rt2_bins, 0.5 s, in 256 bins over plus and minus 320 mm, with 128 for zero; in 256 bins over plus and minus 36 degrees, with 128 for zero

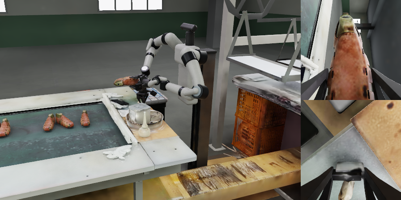R 268 -189 27, 1 1 -100, 63 78 1, 41. L 393 -59 248, 77 -64 0, 0 1 100, 60. Camera 913 1764 804, -32 -88 -34, -94 34 0

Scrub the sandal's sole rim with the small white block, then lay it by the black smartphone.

0 132 127 165 176 141 83 255 128 128 128 128 128 128 201
